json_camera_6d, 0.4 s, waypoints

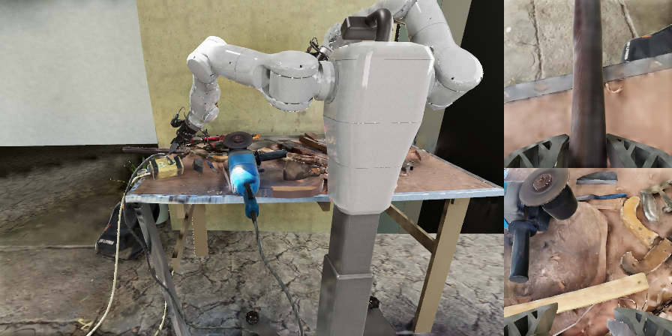R 207 -326 1142, -60 78 14, -20 -32 92, 37. L -354 -71 1210, -63 68 37, 19 -33 93, 20. Camera 402, 0 -94 -33
{"right": {"position": [0.207, -0.326, 1.142], "rotation": [-0.770, -0.530, -0.354, -0.203, -0.323, 0.924], "gripper": 0.037}, "left": {"position": [-0.354, -0.071, 1.210], "rotation": [-0.749, -0.658, -0.077, 0.192, -0.327, 0.925], "gripper": 0.020}}

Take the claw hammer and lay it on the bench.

{"right": {"position": [0.207, -0.326, 1.142], "rotation": [-0.770, -0.530, -0.354, -0.203, -0.322, 0.925], "gripper": 0.038}, "left": {"position": [-0.353, -0.045, 1.219], "rotation": [-0.753, -0.653, -0.078, 0.189, -0.328, 0.926], "gripper": 0.000}}
